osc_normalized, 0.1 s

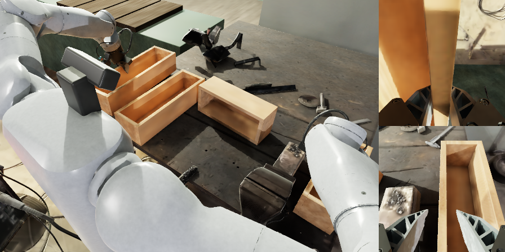R 498 -340 129, 60 1 -80, 2 -100 0, 40. L 487 534 87, 33 4 -94, -12 99 0, 14. Camera -103 -355 706, 55 48 -68, 66 -76 0

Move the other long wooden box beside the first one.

[0.000, 0.000, 0.000, 0.000, 0.000, 0.000, 0.03, 0.000, 0.000, 0.000, 0.000, 0.000, 0.000, 1.00]
